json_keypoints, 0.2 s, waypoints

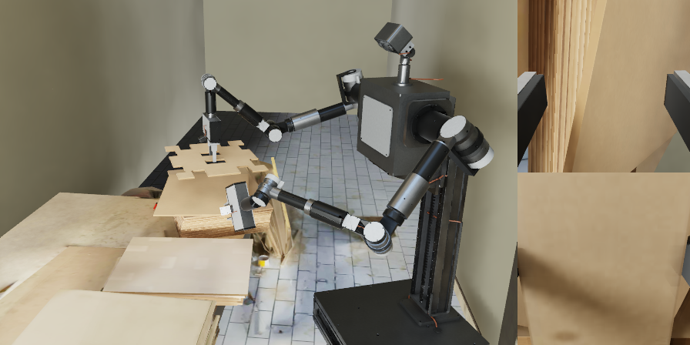R 688 -338 242, 0 0 -100, 4 -100 0, 59. L 695 11 153, 18 -86 -49, 10 -48 87, 43. Base. Camera 1004 1676 913, -23 -91 -34, -97 24 0
{"right": {"points": [689.1, -338.8, 362.3, 686.8, -299.0, 242.5, 690.1, -377.6, 242.1]}, "left": {"points": [674.0, 113.6, 211.7, 698.3, -4.0, 180.8, 691.8, 25.8, 125.9]}, "base": [0.0, 0.0, 0.000]}

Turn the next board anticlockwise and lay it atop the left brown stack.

{"right": {"points": [690.4, -338.6, 362.2, 687.2, -308.3, 242.3, 689.7, -368.3, 242.1]}, "left": {"points": [676.4, 102.6, 206.8, 700.7, -15.0, 175.8, 694.2, 14.9, 120.9]}, "base": [0.0, 0.0, 0.001]}
